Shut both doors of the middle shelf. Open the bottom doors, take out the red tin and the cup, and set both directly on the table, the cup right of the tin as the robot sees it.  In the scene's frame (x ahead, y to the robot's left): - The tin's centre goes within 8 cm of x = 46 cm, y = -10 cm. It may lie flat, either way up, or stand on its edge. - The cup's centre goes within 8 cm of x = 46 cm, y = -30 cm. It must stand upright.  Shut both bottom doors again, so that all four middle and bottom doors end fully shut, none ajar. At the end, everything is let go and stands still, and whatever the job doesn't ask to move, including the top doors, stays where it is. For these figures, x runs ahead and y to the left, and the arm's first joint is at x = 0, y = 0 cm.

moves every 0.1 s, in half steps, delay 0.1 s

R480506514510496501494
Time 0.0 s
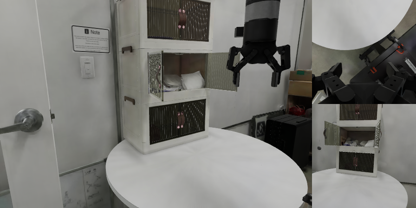C512 R567520378500600498598500482085

R456510528520492502494
R418520553536484502482
R387528574550478504482
R360536589560474505475
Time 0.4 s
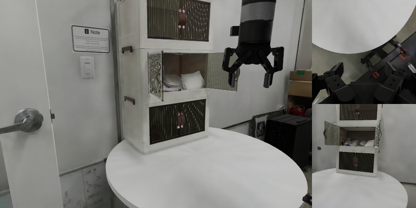C512 R561520383499600508599502487079

R343540599568470507475
R332542602571468507473
R328542604574468507475
R325542604577468507474
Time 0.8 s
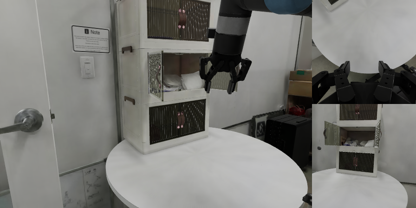C512 R542525396494593536600506501054

R325542604577468507475
R324542603577468507474
R325544601577468507475
R330544598574468507475
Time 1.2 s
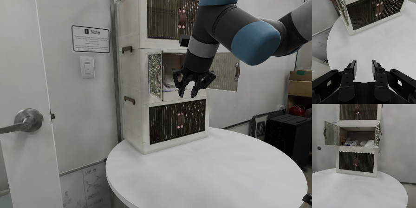C512 R520529410484576563598507516029

R336542595573468505476
R360538579563474505482
R382532567553478504484
R421524545536484502494
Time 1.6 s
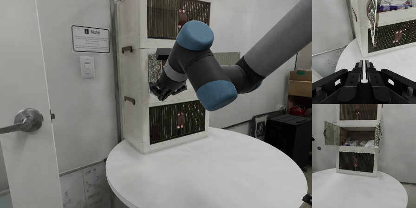C512 R504533420475557578596503528006

R451518526521490500495
R474512512511494499500
R488508505
R494506500
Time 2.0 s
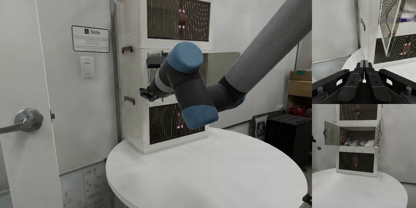C512 R496535425470547583594500534001

R497506500
R499506499
R499504499
hold
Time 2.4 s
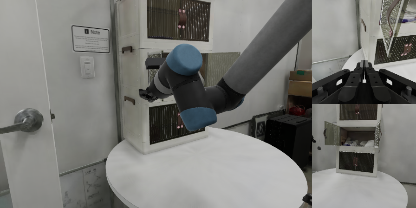C512 R495535425470547583594500534001

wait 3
R503498527501506501499
R505498555504512501499
R511498590507518504499
R517498617510524504499
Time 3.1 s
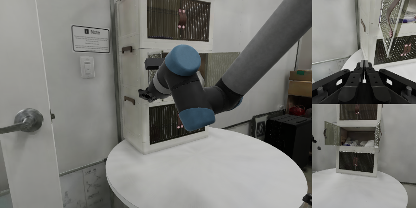C512 R495535427471547584595500532001

R537498613507522504499
R554498602507518504499
R583498587506512502499
R607500576504506501499
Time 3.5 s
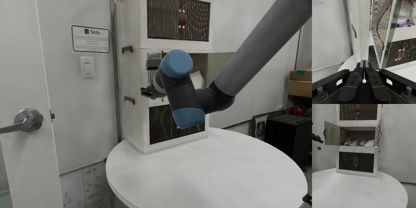C512 R500535441479543588597500524001

R631500581
R650500590
R651496613504500501499
R648494631
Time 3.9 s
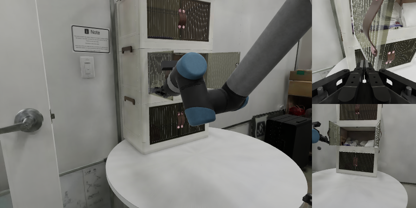C512 R515536451480543588597500523001

R623494654506498502499
R600496671506496502499
R565498686504488501499
R538498696504482501499
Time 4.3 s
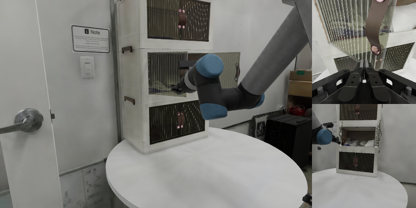C512 R528535470478540589597500524001

R512498689504478501499
R494500679504474501499
R486500648504476501499
R483500621504478501499
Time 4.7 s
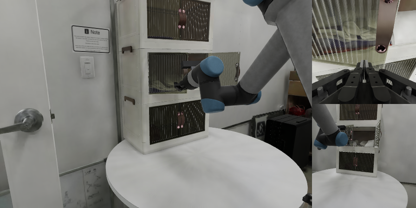C512 R529535492470539587594500533001

R484502587503486500499
R488502562501490501499
R494502537
R497502521
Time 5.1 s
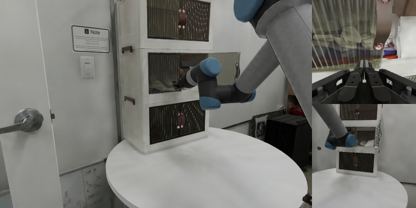C512 R527535502464538585592500539001

R501502511
R502502507
R504502504
R503502503
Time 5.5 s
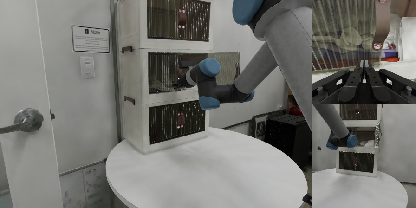C512 R526535503464538585592500539001

R503502503
R503502503
R503502503
R503502503
R503502503
R504502501
R504502501
R504502501
R531502492
R556500482499502499499
R604500464
R644494446497502497499
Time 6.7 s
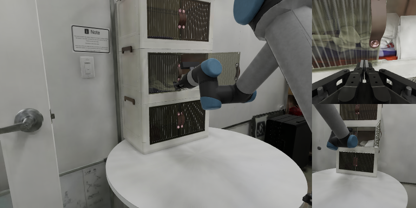C512 R529536502463538585592501539001

R676490431497500497499
R698488421496500496499
R710488416
R716488413494500498499
